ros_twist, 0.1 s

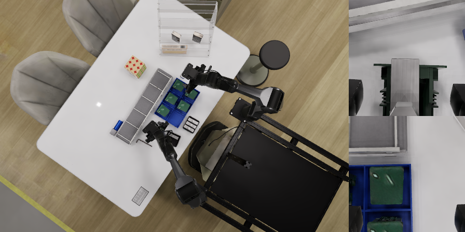R 400 -219 189, 48 1 -88, 3 -100 1, 70. L 416 106 46, 45 -9 -89, -24 -97 -2, 66. Camera 326 31 1187, 3 -4 -100, -83 -56 0

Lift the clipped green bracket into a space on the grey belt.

right_twist: {linear: {x: 0.000, y: 0.000, z: 0.000}, angular: {x: 0.00, y: 0.00, z: 0.00}}
right_gripper: {position: 0.070}
left_twist: {linear: {x: 0.000, y: 0.001, z: 0.005}, angular: {x: -0.03, y: 0.00, z: 0.01}}
left_gripper: {position: 0.035}
